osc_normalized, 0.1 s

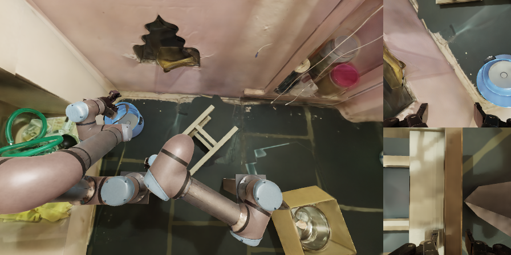R 124 230 313, -5 5 -100, -72 69 7, 40. L 462 434 726, 55 -8 -83, -66 58 -48, 67. Camera 72 -2 1626, 26 1 -97, 2 -100 -1

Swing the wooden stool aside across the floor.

[0.000, 0.000, 0.000, 0.002, -0.003, 0.001, 1.00, 0.000, 0.000, 0.000, 0.000, 0.000, 0.000, -0.54]
